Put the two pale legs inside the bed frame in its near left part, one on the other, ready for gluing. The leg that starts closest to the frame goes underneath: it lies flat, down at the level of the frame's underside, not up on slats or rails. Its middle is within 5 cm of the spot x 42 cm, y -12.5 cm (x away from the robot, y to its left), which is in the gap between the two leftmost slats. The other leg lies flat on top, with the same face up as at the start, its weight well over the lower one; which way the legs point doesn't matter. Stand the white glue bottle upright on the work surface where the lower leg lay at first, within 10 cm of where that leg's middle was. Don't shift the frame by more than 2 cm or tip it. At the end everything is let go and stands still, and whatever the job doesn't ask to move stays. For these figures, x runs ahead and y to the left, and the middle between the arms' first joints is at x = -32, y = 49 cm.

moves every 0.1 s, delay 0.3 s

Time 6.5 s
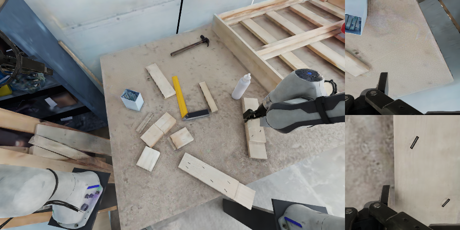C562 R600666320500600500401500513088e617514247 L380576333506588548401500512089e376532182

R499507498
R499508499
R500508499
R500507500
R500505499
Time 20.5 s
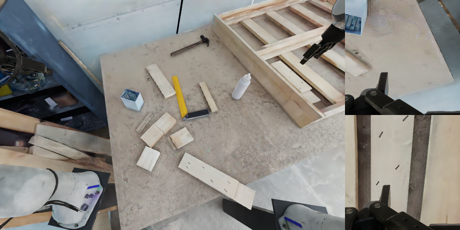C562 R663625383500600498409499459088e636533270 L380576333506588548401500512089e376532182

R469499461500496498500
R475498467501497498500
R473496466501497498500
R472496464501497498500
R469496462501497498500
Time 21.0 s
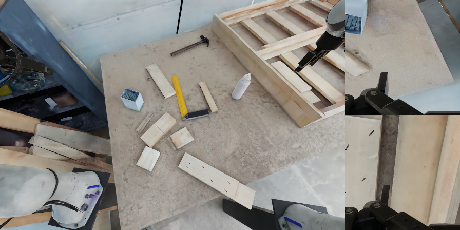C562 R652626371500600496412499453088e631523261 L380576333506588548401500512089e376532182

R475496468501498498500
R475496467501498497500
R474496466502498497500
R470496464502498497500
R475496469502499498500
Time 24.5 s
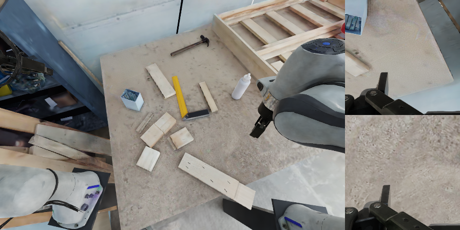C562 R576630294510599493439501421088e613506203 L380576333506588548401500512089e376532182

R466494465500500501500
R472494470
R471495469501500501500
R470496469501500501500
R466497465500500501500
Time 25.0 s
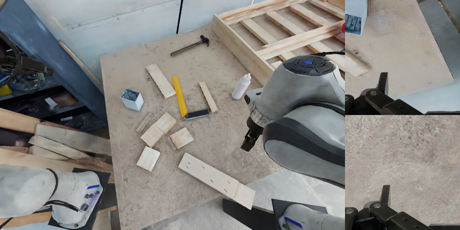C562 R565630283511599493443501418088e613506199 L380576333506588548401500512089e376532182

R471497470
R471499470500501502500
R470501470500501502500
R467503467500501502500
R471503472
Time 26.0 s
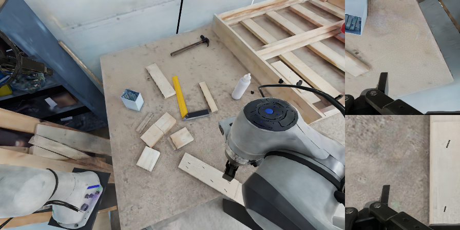C562 R547634263514599494450502413088e612507197 L380576333506588548401500512089e376532182

R477534486498502503500
R480540489498502502500
R484535492
R488533497
R490529502500503501500
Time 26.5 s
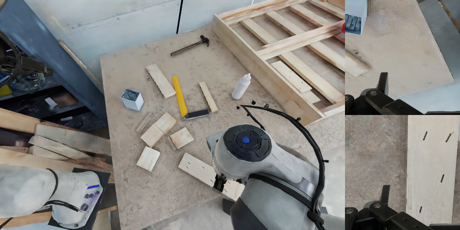C562 R539645254513599494453501412088e607506205 L380576333506588548401500512089e376532182

R492526505500503501500
R493522504500503501500
R494519503500504502500
R493515504501504502500
R494512504501504502500
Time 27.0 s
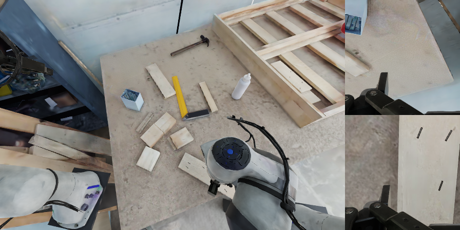C562 R538656253514599493454500411088e603507217 L380576333506588548401500512089e376532182

R495510504501503501500
R495510504501503501500
R495510505501503501500
R495508505501504501500
R495506506501504502500
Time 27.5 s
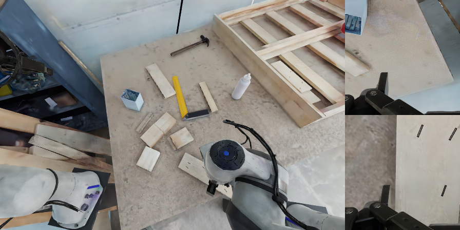C562 R537660253514599493454500411088e600508224 L380576333506588548401500512089e376532182

R495503507501504502500
R495501507501504502500
R496500507501504501500
R496500507501504501500
R496500506501503501500
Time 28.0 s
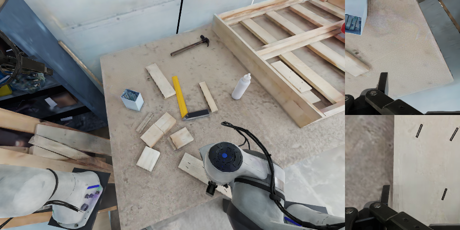C562 R537662252513599492454499411088e600509226 L380576333506588548401500512089e376532182

R496501505
R497501502
R498500501
R498500500
hold
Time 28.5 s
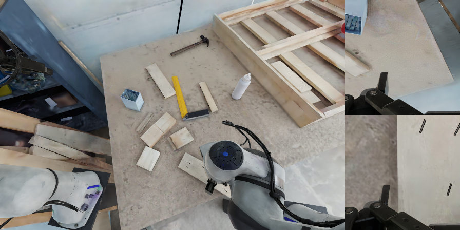C562 R537662254512599493451500413088e600509227 L380576333506588548401500512089e376532182

hold
hold
hold
hold
R500502500
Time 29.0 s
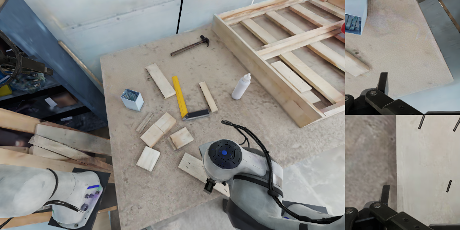C562 R536662254512599493451499413088e599509228 L380576333506588548401500512089e376532182

R499505500
R498507499
R497510499
R496511498
R496510498
R496510497
R496509497
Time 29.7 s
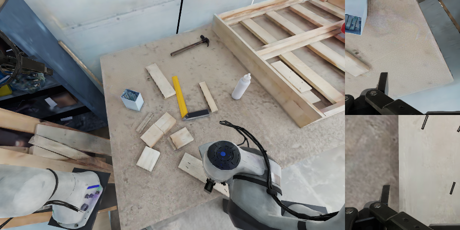C562 R536664255513599494451501413088e599510230 L380576333506588548401500512089e376532182

R496508497
R497508497
R497509497
R498508497
R497509496
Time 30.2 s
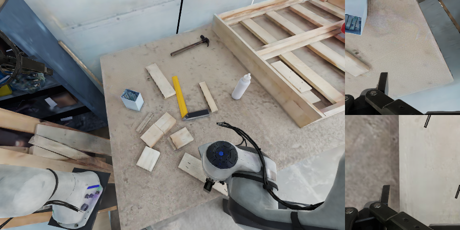C562 R536667255512599493451500413088e597512235 L380576333506588548401500512089e376532182

R497509496
R496508497
R497506497
R497504497
R498500497
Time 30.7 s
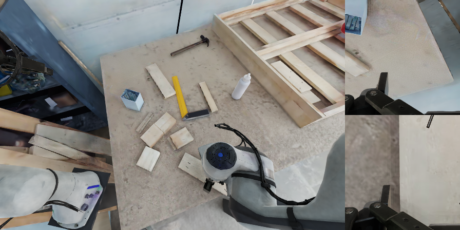C562 R537670255512599493451500413088e596513238 L380576333506588548401500512089e376532182

R498497497
R498497497501499501460
R498497497501499500460
R498497497501499500460
R499497497501499500460
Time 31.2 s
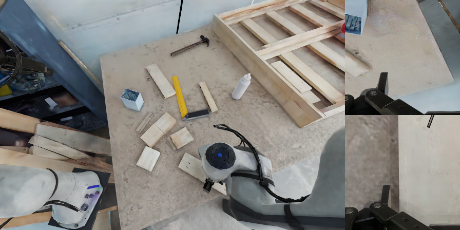C562 R536671255512599492451499413087e596514239 L380576333506588548401500512089e376532182

R499497497501499500460
R499497497501499500460
R499497498
R500497500
R501497502
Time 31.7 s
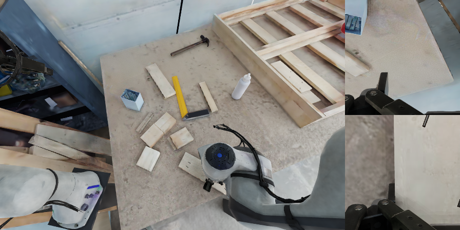C562 R536671254512599493452499412077e595514239 L380576333506588548401500512089e376532182

R502497502
R502497502
R502497502
R501497501
R501498500
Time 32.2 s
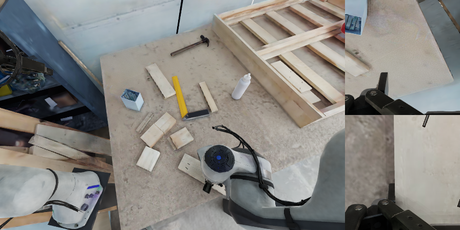C562 R536671253512599493452500412077e595514238 L380576333506588548401500512089e376532182

R502499499
R502500498
R502500498
hold
hold
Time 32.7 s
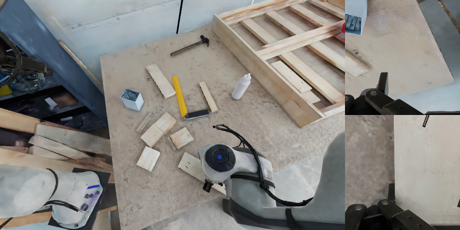C562 R536670254512599494451500413077e596513238 L380576333506588548401500512089e376532182

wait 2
R499493500
R499486500
R499464500
R502444501
R507426506501499499490
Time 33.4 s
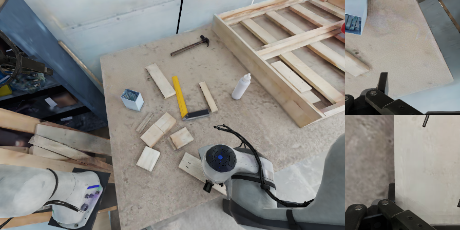C562 R535669253511599492450499414077e598511231 L380576333506588548401500512089e376532182

R512416512503500499490
R518413518504502498490
R520414521504502499490
R525419526503503499490
R528423530501504500490
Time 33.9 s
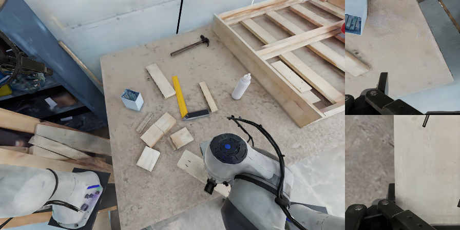C562 R537644254511599491447499415077e606507208 L380576333506588548401500512089e376532182

R535433538499505501490
R539441543498505501490
R540457544497504501490
R540470545497504500490
R540478545498503498490
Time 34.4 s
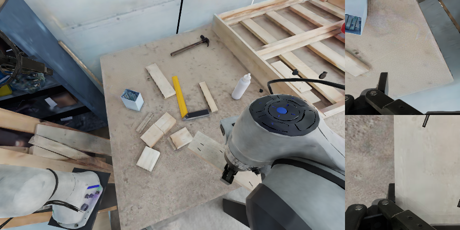C562 R547620263511599494441502419077e615509187 L380576333506588548401500512089e376532182

R533485537498502497490
R533488537498501497490
R535489539498502497490
R540490543498502496490
R535492539498501496490
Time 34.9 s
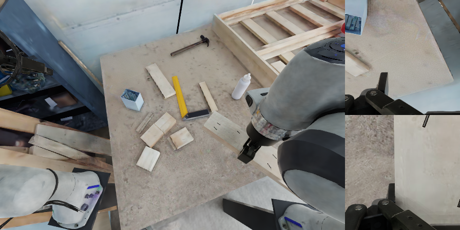C562 R558613274507599492436499424077e617509185 L380576333506588548401500512089e376532182

R536495541498502497490
R537498542497502497490
R540499546497502497490
R535500542497501497490
R535502545497502497490
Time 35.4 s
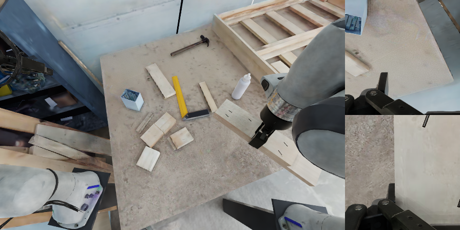C562 R569611284507600493432500427077e616509187 L380576333506588548401500512089e376532182

R536503547497502497490
R540504550498503497490
R535504545498502498490
R537504546498502498490
R539504547498502497490
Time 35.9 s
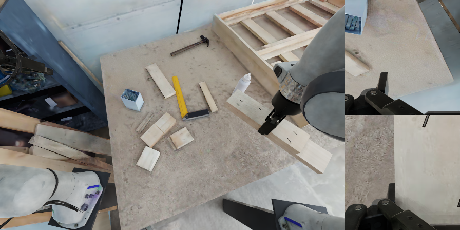C562 R581611295507599492427500431077e615507193 L380576333506588548401500512089e376532182

R543504550498502497490
R538505545498501497490
R540506546497502498490
R542507547497502497490
R546507550498503497490
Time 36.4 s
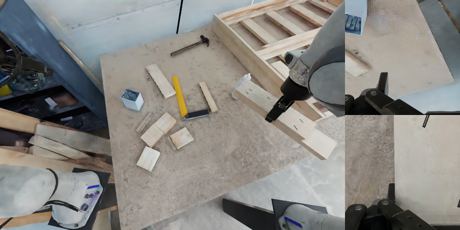C562 R591611306506599492424499435077e615506202 L380576333506588548401500512089e376532182

R541507545498502497490
R543508545498502497490
R544509546497502497490
R548509548497502497490
R543509543497501497490
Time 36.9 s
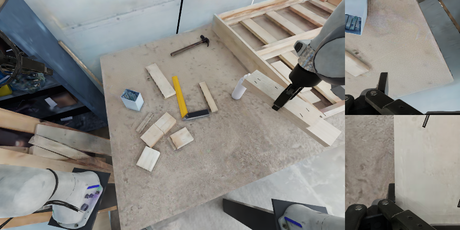C562 R600611316506599491421499439077e615505210 L380576333506588548401500512089e376532182

R545510544497502497490
R547510544497502497490
R551510547497502497490
R546510541497502497490
R548512541497502497490
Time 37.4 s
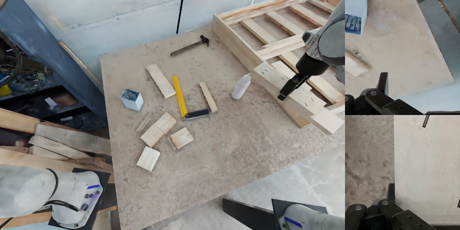C562 R610611329505599491417499444077e617506221 L380576333506588548401500512089e376532182

R549513541496502497490
R553513543496502497490
R548512537496502497490
R550513538495502496490
R551513538495502496490
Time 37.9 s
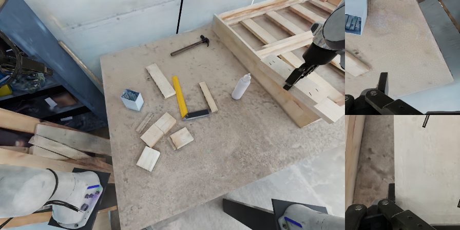C562 R621612341504600492414499448077e620508232 L380576333506588548401500512089e376532182

R554513541495502496490
R549514535495502497490
R552515536495502497490
R553516536495502497490
R556517539495502497490
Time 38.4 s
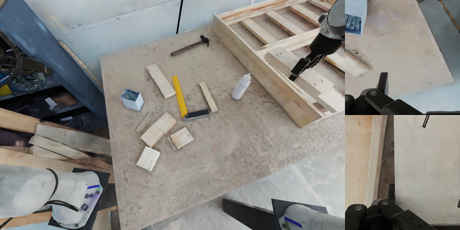C562 R630612351504600492412499452077e622511241 L380576333506588548401500512089e376532182

R551517533495502496490
R553518534495502496490
R554519535495502496490
R557519537495502497490
R553519532495501497490
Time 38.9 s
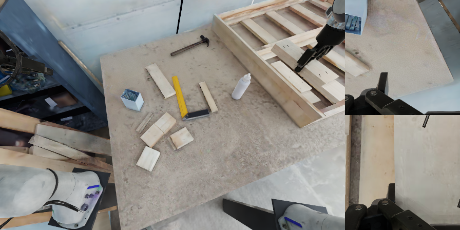C562 R642612363503600492410499457077e626517252 L380576333506588548401500512089e376532182

R554522532494502497490
R555525533494502497490
R557527536495503497490
R552527531495502497490
R553532530495502497490
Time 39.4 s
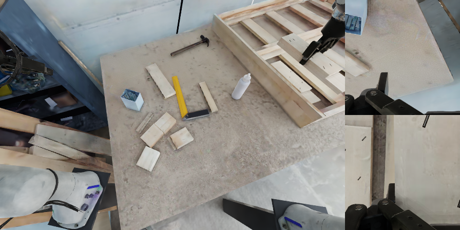C562 R652612374502600491408499460077e630525263 L380576333506588548401500512089e376532182

R553537529495502497490
R555540531495502497490
R550538525495502497490
R547546523495502497490
R545553520496502498490
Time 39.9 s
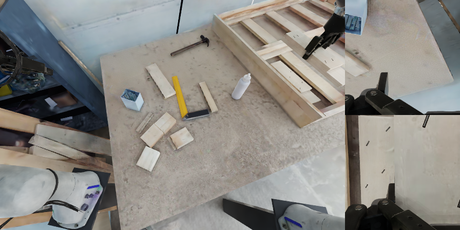C562 R663617385503600491407499464077e635538274 L380576333506588548401500512089e376532182

R544560519496502498490
R540554513496501498490
R535559507496500498490
R530563502496500498490
R527567497496500498490
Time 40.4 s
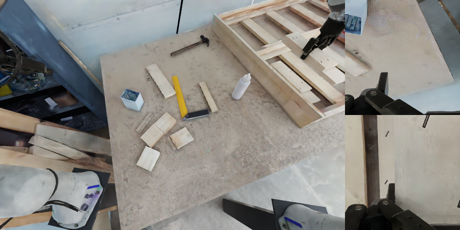C562 R669626393502599490406499466077e638552282 L380576333506588548401500512089e376532182

R526559496496500497490
R526558495497500497490
R525555494497500497490
R525553494497500497490
R524551492497500497490
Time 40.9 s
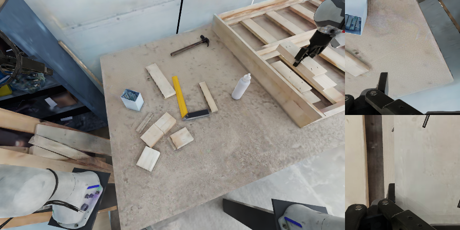C562 R671642395502599489406498466077e640564287 L380576333506588548401500512089e376532182

R524547491497500497490
R524543491497500497490
R524539490497500497490
R523537489497500497490
R523536489497500497490
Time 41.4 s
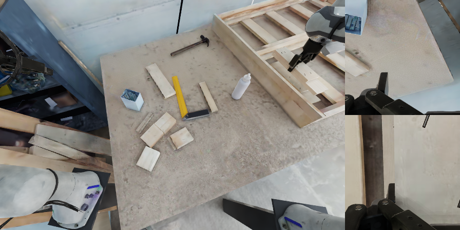C562 R671650396502599490406499466077e640568288 L380576333506588548401500512089e376532182

R523536488496500497490
R523537487496500498490
R523536487496500498490
R523533488496500497490
R523530489497500497490
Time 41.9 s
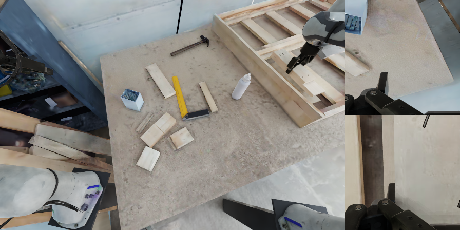C562 R671653396502599490406499466077e640569288 L380576333506588548401500512089e376532182

R523528489497500497490
R523527489497500497490
R523527488496500497490
R521525489497500498490
R516518493498499498490
